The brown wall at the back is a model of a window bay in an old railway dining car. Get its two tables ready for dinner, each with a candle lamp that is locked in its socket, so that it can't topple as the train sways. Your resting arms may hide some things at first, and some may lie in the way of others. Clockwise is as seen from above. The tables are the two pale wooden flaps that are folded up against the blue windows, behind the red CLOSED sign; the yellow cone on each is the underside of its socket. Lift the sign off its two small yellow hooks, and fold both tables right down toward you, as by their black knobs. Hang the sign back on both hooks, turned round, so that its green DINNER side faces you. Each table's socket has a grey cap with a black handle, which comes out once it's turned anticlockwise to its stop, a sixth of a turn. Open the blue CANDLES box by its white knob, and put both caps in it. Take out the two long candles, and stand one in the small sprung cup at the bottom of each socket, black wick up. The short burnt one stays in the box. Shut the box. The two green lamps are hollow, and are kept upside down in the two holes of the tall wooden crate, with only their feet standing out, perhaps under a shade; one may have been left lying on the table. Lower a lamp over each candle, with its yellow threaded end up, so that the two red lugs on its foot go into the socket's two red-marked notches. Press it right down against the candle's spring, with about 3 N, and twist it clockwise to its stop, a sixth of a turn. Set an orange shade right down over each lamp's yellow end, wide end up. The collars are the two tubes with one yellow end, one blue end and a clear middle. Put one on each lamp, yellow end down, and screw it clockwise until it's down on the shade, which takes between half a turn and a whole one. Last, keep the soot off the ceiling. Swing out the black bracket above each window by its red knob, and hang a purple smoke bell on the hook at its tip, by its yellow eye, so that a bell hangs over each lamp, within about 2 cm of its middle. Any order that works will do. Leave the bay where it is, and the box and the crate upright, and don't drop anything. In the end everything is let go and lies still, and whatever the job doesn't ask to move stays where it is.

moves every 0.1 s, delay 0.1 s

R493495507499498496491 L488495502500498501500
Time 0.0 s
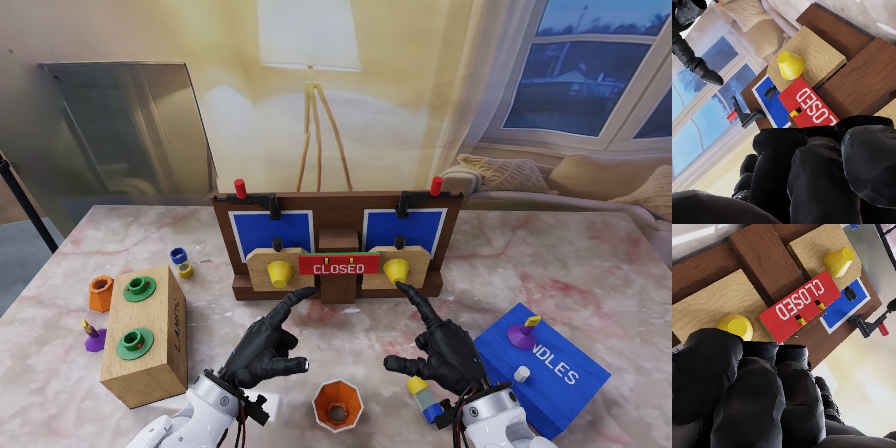C544 R525637322404512526475505403096e579616201 L491635320598478500500501600094e415618214

R487490515497496491491 L475489503500496502500
R483482520498495489484 L467486504500494503500
R483480520498495489488 L466486504500494503500
R486484515498496492500 L474489503500495503500
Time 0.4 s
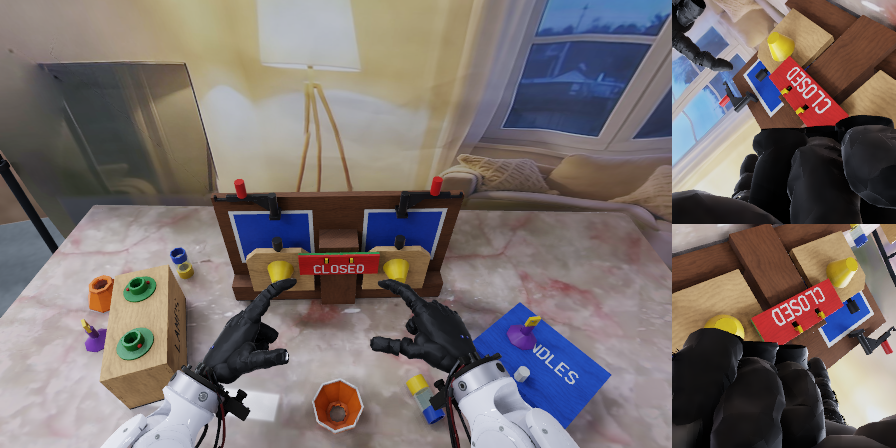C544 R520634328406526520480502402077e580617207 L482631322598480506494501600094e411616211

R486483514499496492488 L473488503500495503500
R485483515498495489487 L470486503499495502500
R485481515499496490495 L470487503500495503500
R485481515499496490486 L471487502500495503500
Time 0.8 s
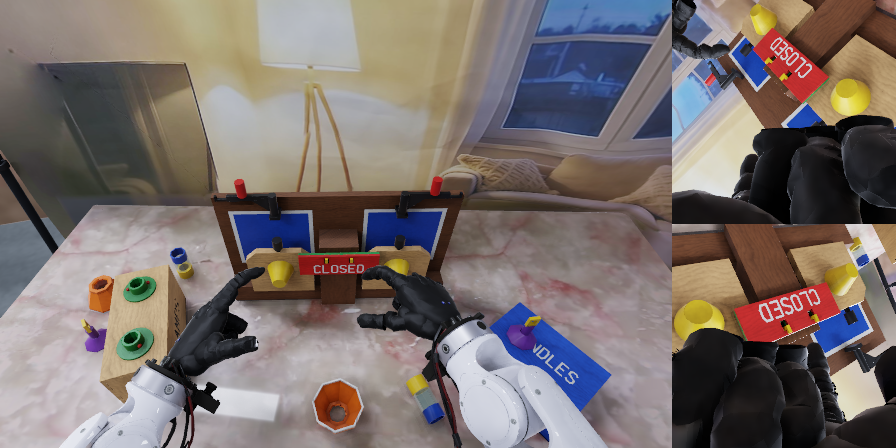C544 R515629333409539513485500401061e582618218 L470626324598484513487502599094e406612208

R483484515498496489486 L468486502499494503500
R485483515500496490495 L470486503500495503500
R484485516500496490485 L471486502500495503500
R482487518500496488483 L468486502499494503500
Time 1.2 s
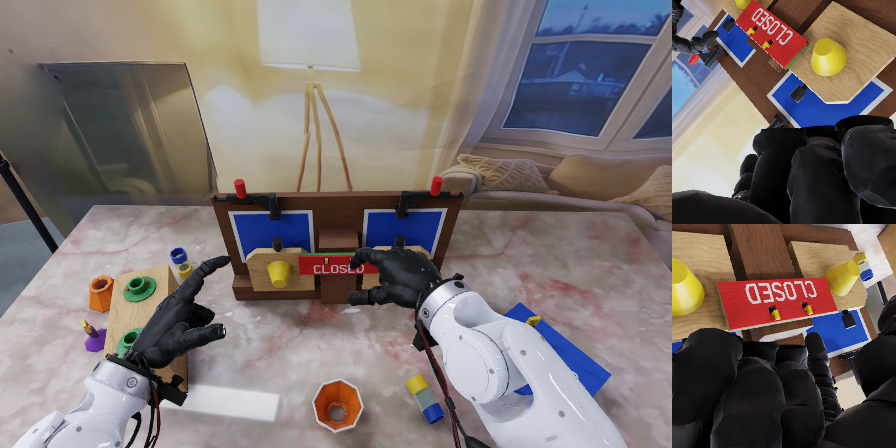C544 R509624339416554507490498400042e582618231 L458621325597487520480501598094e401607205

R483487517500497490494 L471486502500494503500
R482489518501497490496 L471486502500495504500
R480493521501496488495 L468485502499494503500
R481493520501496490500 L470486502500494503500
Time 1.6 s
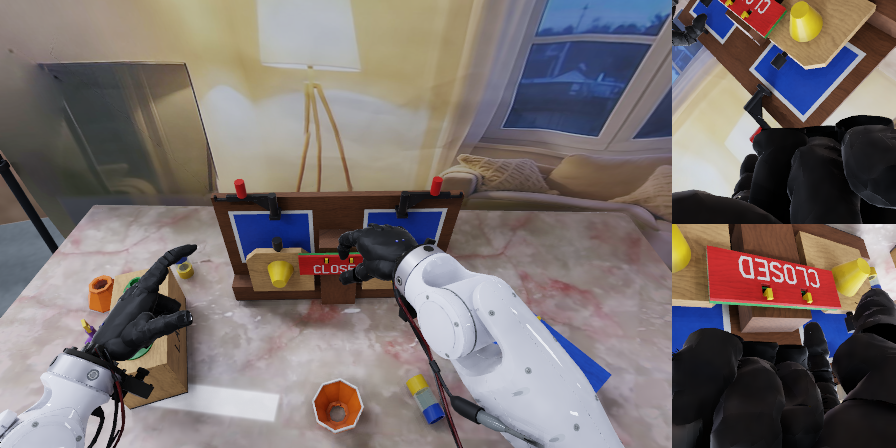C544 R503621346426567503494498400026e579617245 L446615327595491528472501596094e398603202

R481496521501497489500 L485493500500497502500
R481501521501497488500 L496498500
R481501519501497490500
R489500512501498495500
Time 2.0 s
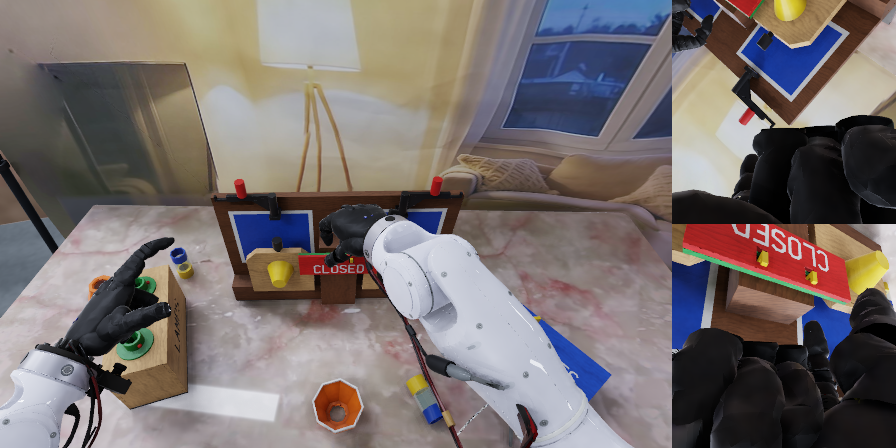C544 R497621355437578500498499400025e574613258 L441613327594493532468501595094e397601200

R491502509501499496500
R492505509500499494500
R491504508500498495500
R493502508501499496500
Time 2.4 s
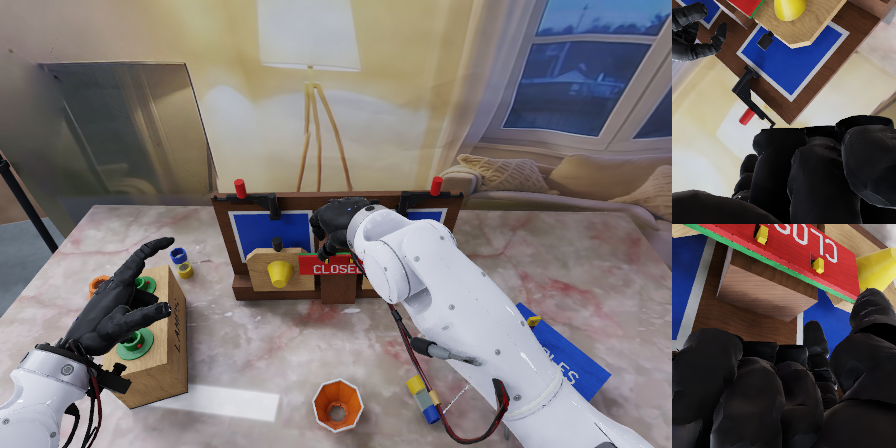C544 R494622359443582499500499400025e570611264 L441613327594493532468501595094e397601200

R495503507500500496500
R494503505500499497500
R495502506500499497500
R495502505500499497500
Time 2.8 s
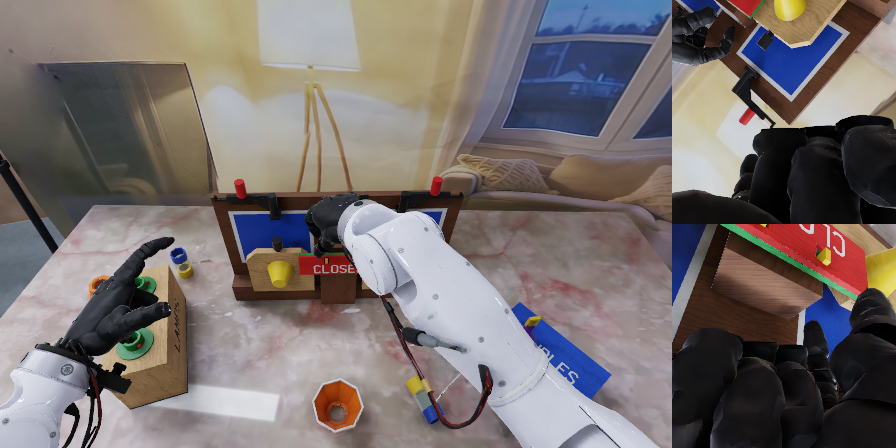C544 R492623362448585499501499400025e568609267 L441613327594493532468501595094e397601200

R495501504501499497500
R497501502
hold
hold
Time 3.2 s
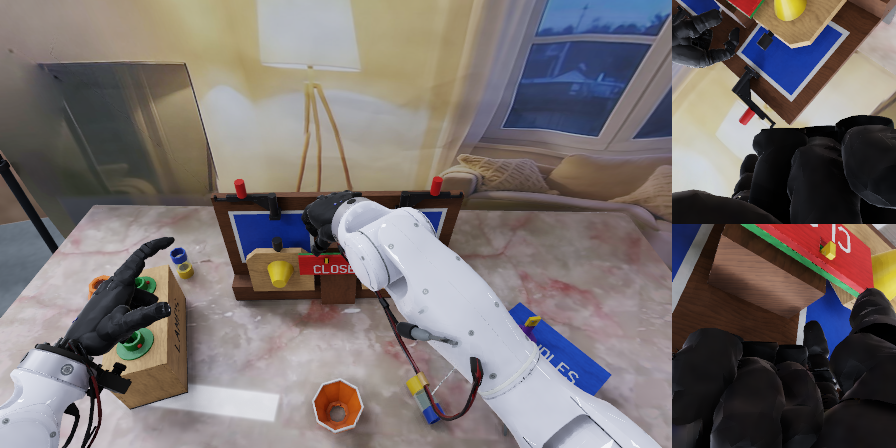C544 R491624363450587499502500400025e567609269 L441613327594493532468501595094e397601200

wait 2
R496511499
R493520498
R494521496
R495517498
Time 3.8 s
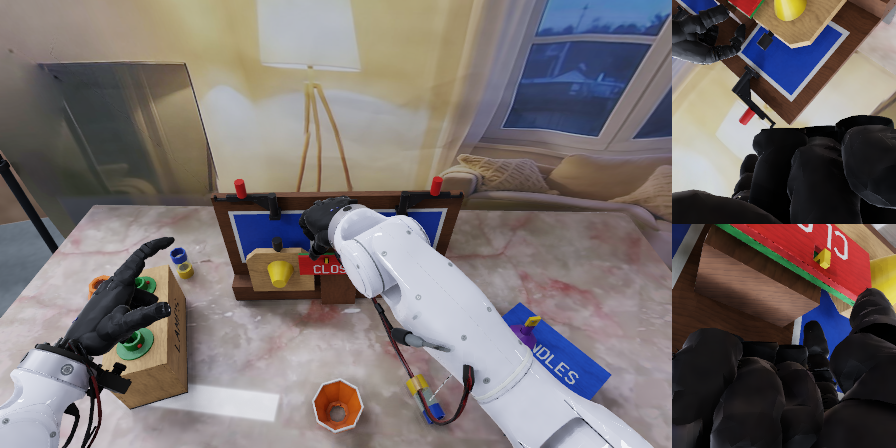C544 R489628363450587500502501400025e566609268 L441613327594493532468501595094e397601200

R496514499
R496514498
R497509499
R498507499
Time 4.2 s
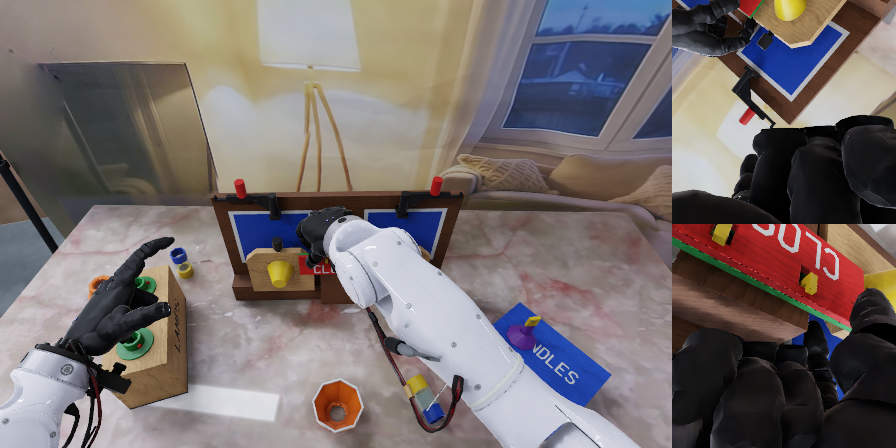C544 R488633363450587499502501400025e565611267 L441613327594493532468501595094e397601200

R498507500
R498507499
R499504499499500501475
R499502499499500501475
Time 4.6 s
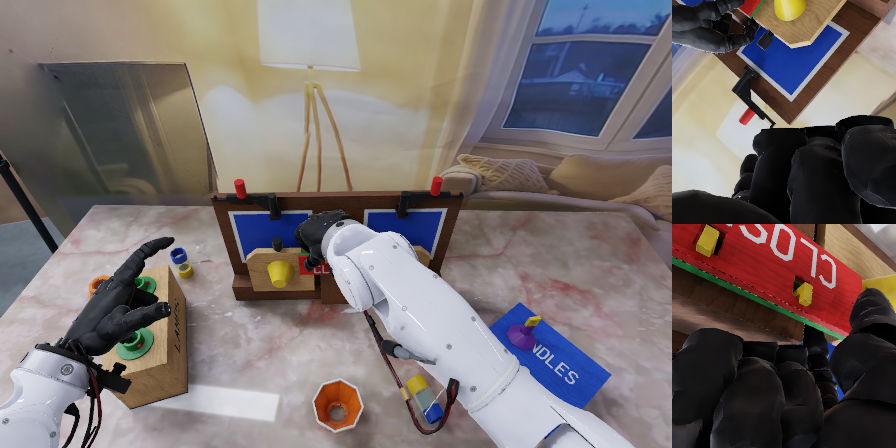C544 R487635363450587499502500400016e564611267 L441613327594493532468501595094e397601200

R500501500500500500495
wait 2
R500499500
R500497500
R500495500
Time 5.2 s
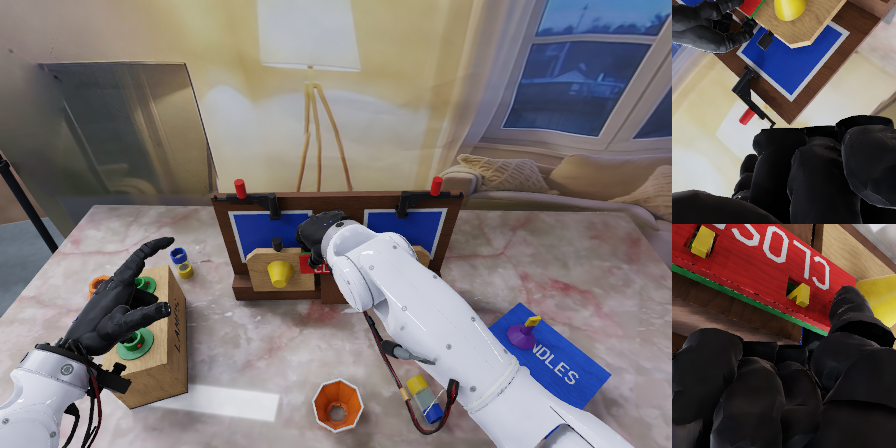C544 R487635363450587499502500400008e564611267 L441613327594493532468501595094e397601200

R500493500
R500494500
R501496501
R501498501
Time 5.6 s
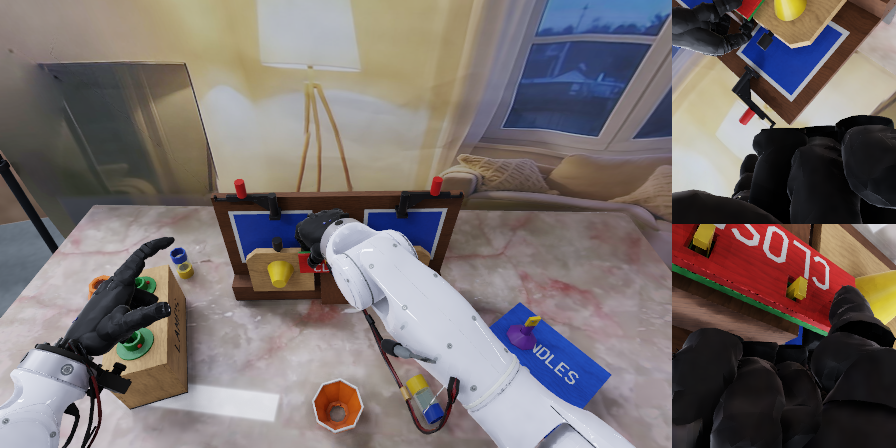C544 R486634362450587499503500400007e564611267 L441613327594493532468501595094e397601200

R501498501
R501498501
R501498501
hold
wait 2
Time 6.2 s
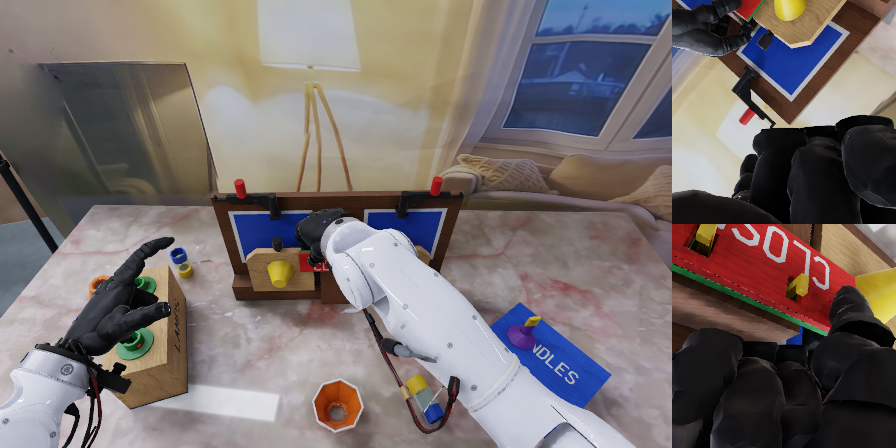C544 R486633362450587499502500400007e564611267 L441613327594493532468501595094e397601200

hold
R500500497498500500496
R499500493496500500496
R499499492
R499499491
R501501488
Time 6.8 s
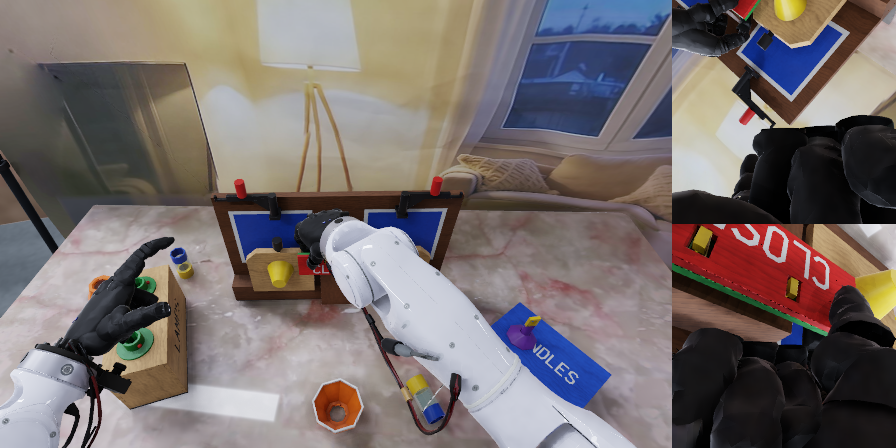C544 R486633360450586496502497400007e564611267 L441613327594493532468501595094e397601200

R501501487
R500501491
R499502492
R500502492
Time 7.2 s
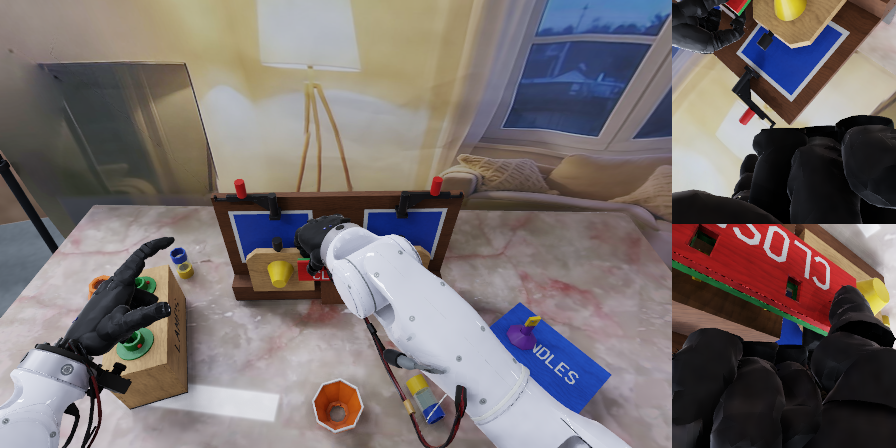C544 R486632356450586496502497400007e566612265 L441613327594493532468501595094e397601200

R500503490
R500502491
R500502491
R500502491
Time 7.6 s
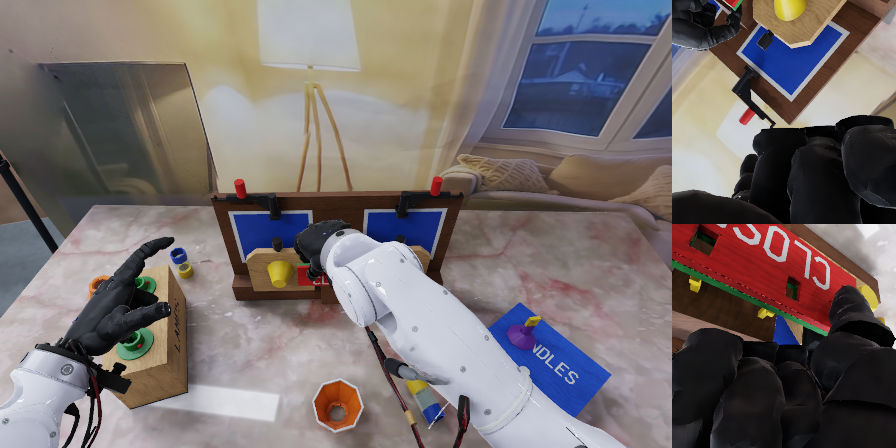C544 R487632353450586496502497400007e567613263 L441613327594493532468501595094e397601200

R500503493
R499503496
R500502498
hold
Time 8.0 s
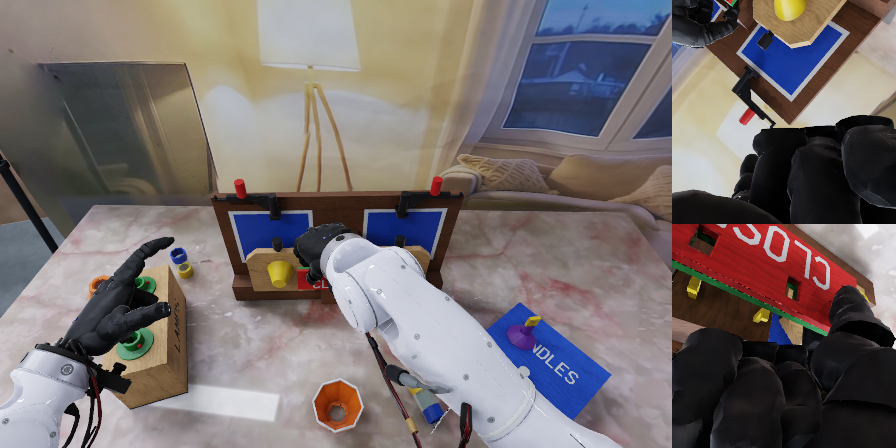C544 R487633351450586496502497400007e568614261 L441613327594493532468501595094e397601201

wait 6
R507494493501501506496 L503501503503502504500
R515489485501502511496 L505501506506504508500
R526489483500504512496 L506502508507505510492
R531489485500505512496 L507502508507505511492
R528491489500504510496 L506502507506504509500
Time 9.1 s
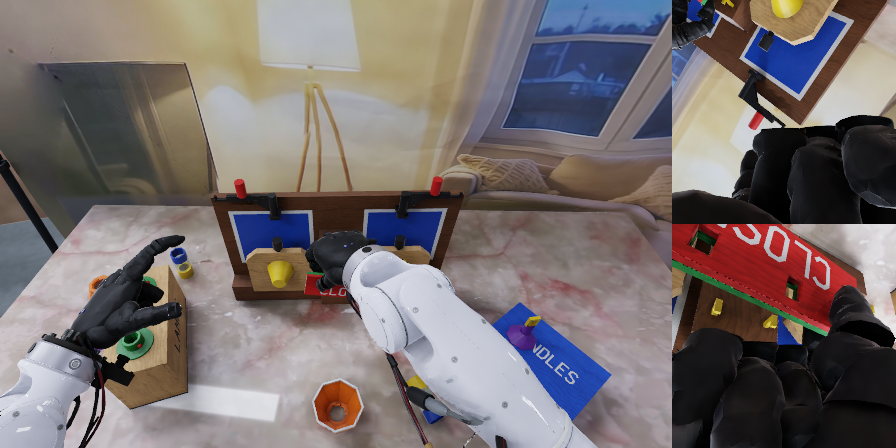C544 R493629346438579499500498400007e574616253 L443613329596502527474489596088e395602204

R530493491500504510496 L506502507506504508496
R533493492501504511496 L506502507506505509500
R537494492501505510496 L506502507506505509500
R537494491500505510496 L506502507506505509496
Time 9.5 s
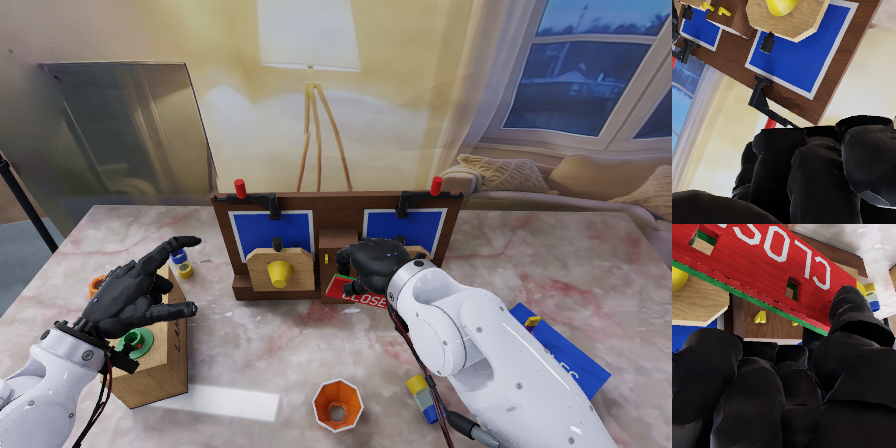C544 R505626341427568503494499400007e582617240 L445613332597512521482478596082e394602209

R537493491500505511496 L506503507506505509500
R538493492501505511496 L506502507507505510500
R538493490501506511496 L506502507507505510496
R538493489500506511496 L506502507506505509495
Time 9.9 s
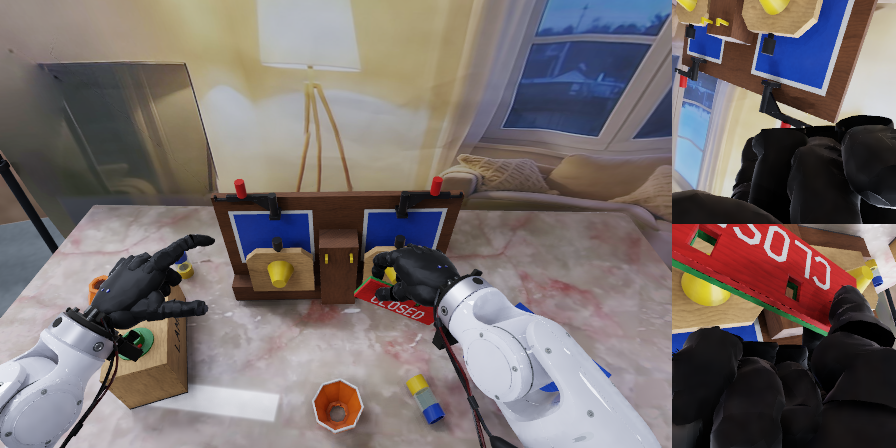C544 R519622337417555509488499401007e589615227 L448614334596524516493466594076e392603215

R536494489500505510496 L506502508506505509500
R523497494500503505496 L503501505504503506500
R523497494500504506496 L503501505504503506500
R529492491501504510496 L505503505505504508500
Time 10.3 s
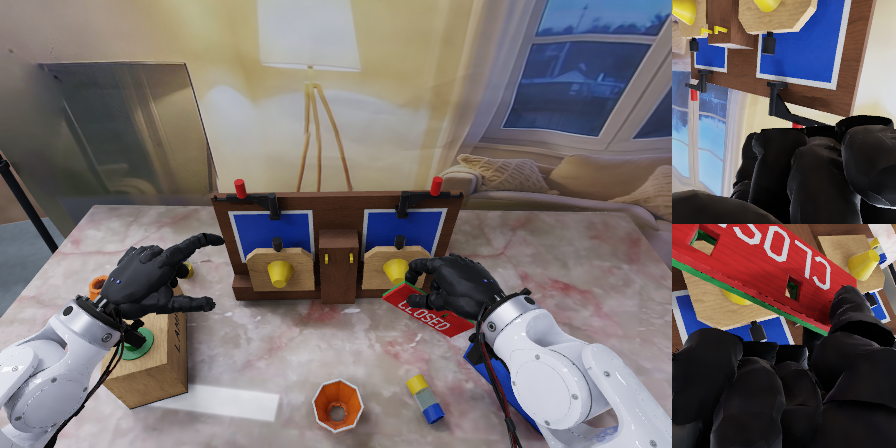C544 R530620333411544514483497402007e591612216 L450615337593533513502459591072e391603219

R538493489501506510496 L506502507506505509500
R524497493501504505496 L503501504504503505500
R523497493501504506496 L503501505504503505491
R529493491501504510496 L505503505505504509491
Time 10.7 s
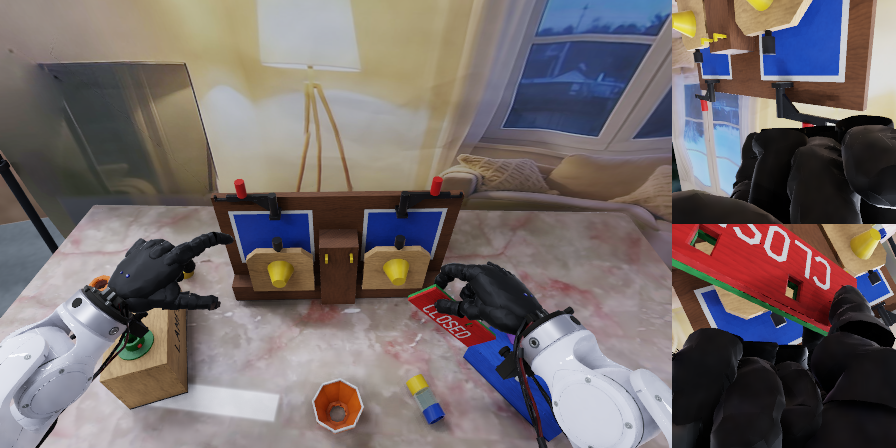C544 R540618329408533520478497402007e592610207 L452615339590541511511453587069e390603223

R537493490500506511496 L506501507507505510500
R524497494500504506496 L503500504504503505500
R524497493501504506496 L503501505504503505495
R529493489501505509496 L505503505505504508495
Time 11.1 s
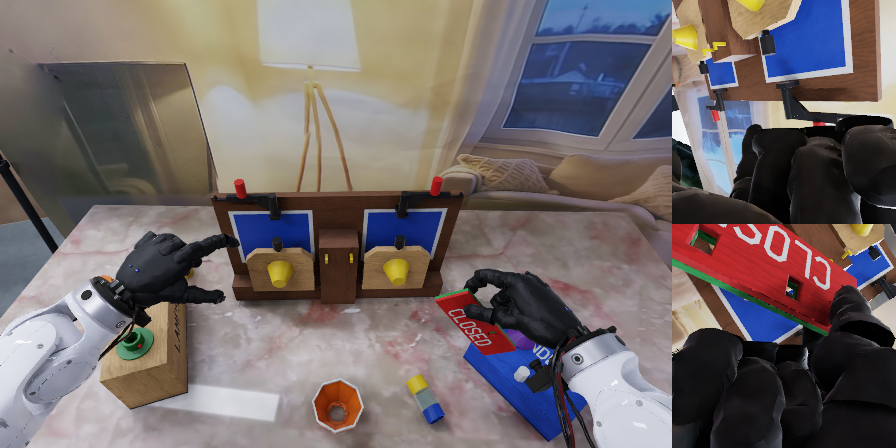C544 R550615326406522524474495404007e591608199 L454615341586550510521448583061e390603227

R537494488500506510496 L506502507506505510500
R524497492500504506496 L503501504504503506500
R510500498 L504501506505504507496
L507503508508506512500
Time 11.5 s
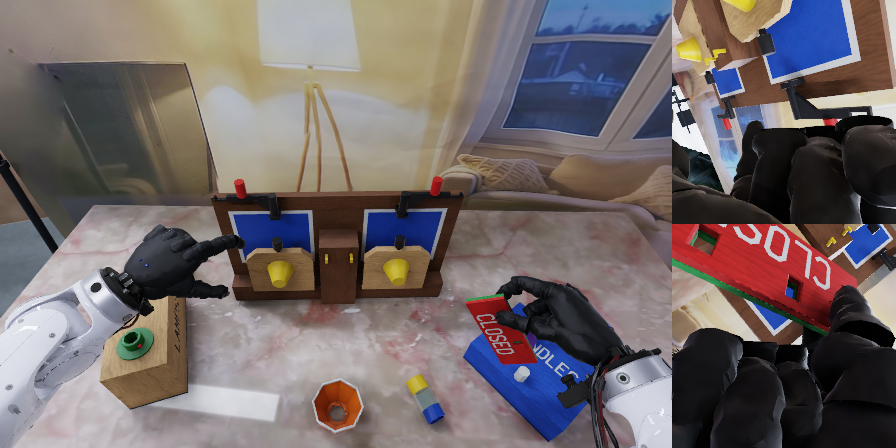C544 R560613322405512530469493405007e589606194 L455616342581558509531444577057e390602232

L508501510510508515493
L508501510510508515495
L508501510509507514494
L509502510509507514500
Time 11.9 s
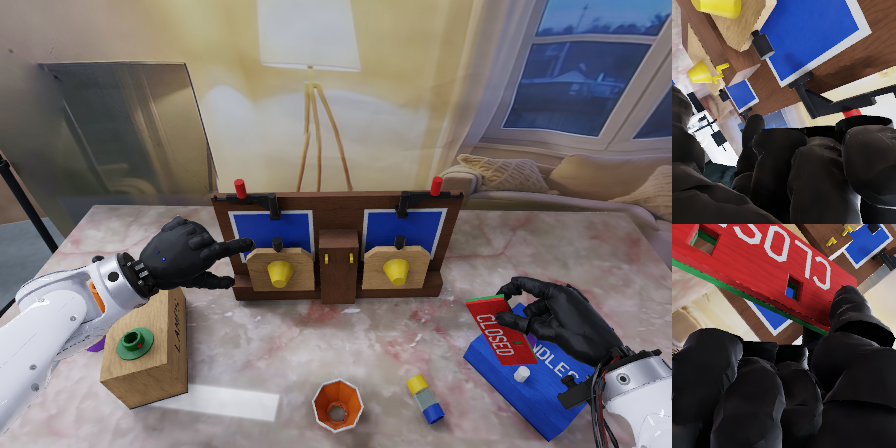C544 R560613322405512530469493405007e589606194 L459617346568572511550443565047e389601239

L508502510509508514495
L508501510509508514500
L507501510509507515500
L508501510509508515500
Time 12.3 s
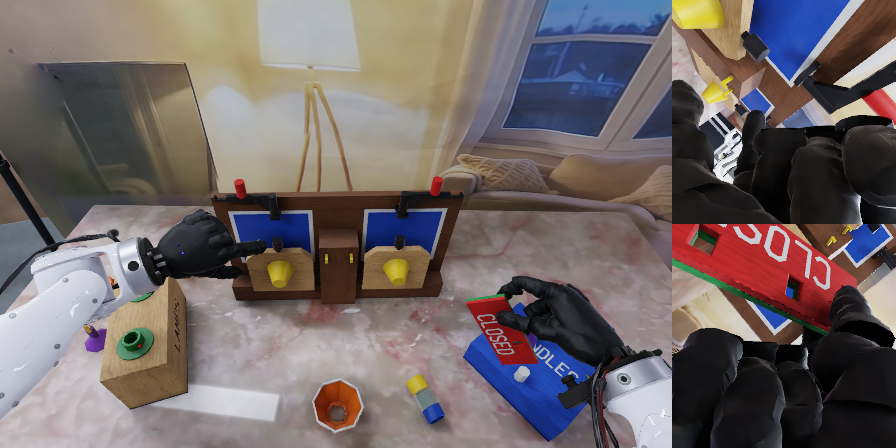C544 R560613322405512530469493405007e589606193 L462618349554583516568447551040e390599246

L508501510509508515500
L507500511510507514500
L508500510509508514500
L509501510509508515500
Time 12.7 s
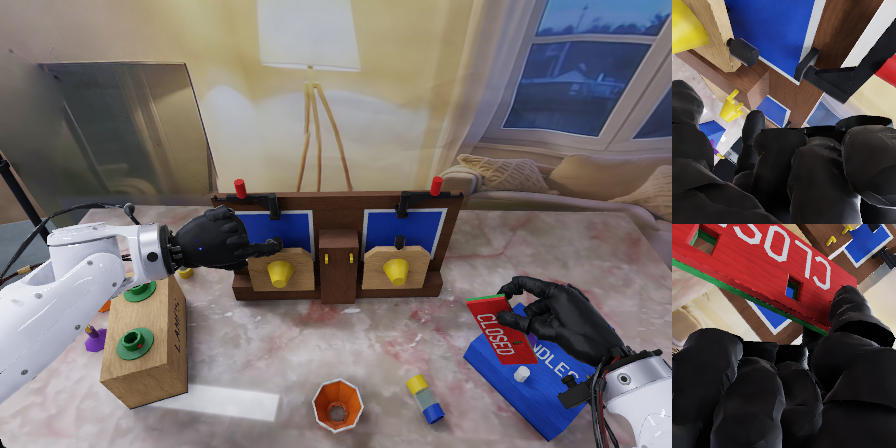C544 R560613322405512530469493405007e589606193 L465618353537590523583457535040e390597253

L509500510509508514500
L509501510509508514500
L509502510509507515500
L509501510509507514500
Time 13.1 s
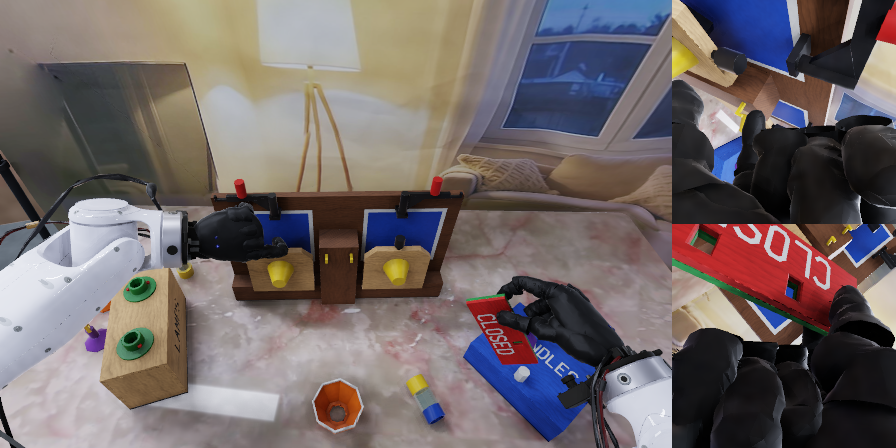C544 R560613322405512530469493405007e589606193 L468619357520592533594472521040e392594260

L507500505505505508500
L505500505505504507500
L505502506506505509500
L506501506505505509500
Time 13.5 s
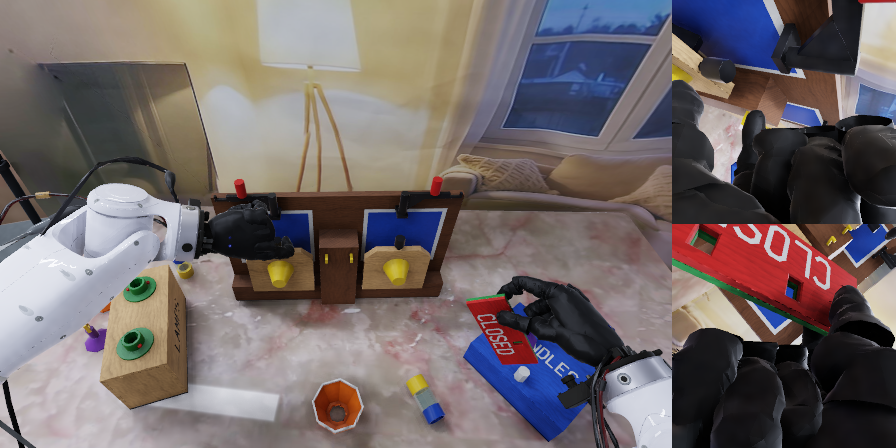C544 R560613322405512530469493405007e589606193 L470620360510591541598484511040e393592265

L506501506505505509500
L505501506506505510500
L505501506506505509500
L504500505503503506500
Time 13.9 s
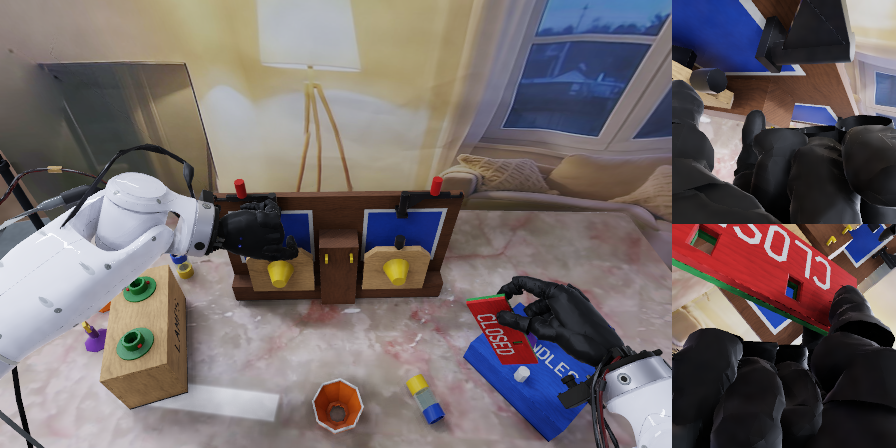C544 R560613322405512530469493405007e589606193 L472620362501588548600496504040e394590269

L502501502
hold
hold
hold
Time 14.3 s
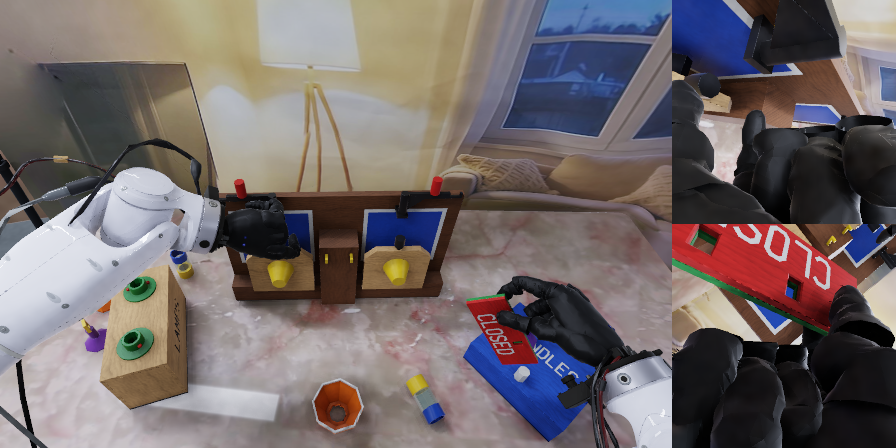C544 R560613322405512530469493405007e589606193 L473620363499587550600500502040e395589270

hold
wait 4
L499508504
L498514506
L497516506500499500500
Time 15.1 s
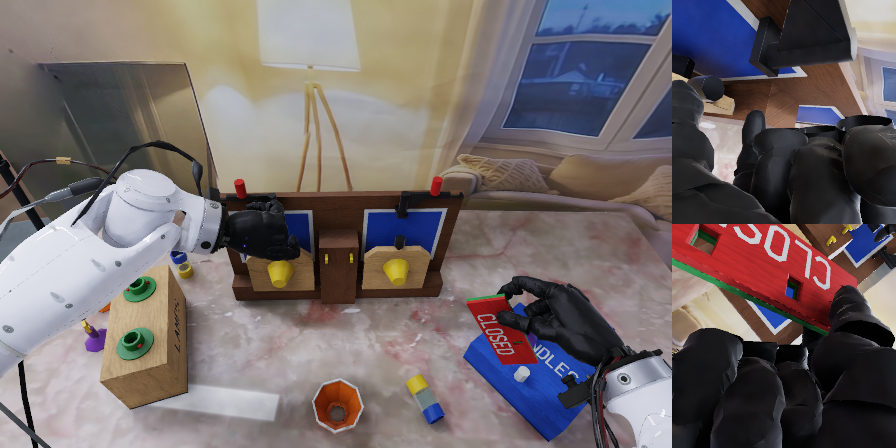C544 R560613322405512530469493405007e589606194 L472622364499587550600500502040e396589270

L498510503
L499509502
L500509503
L500509503
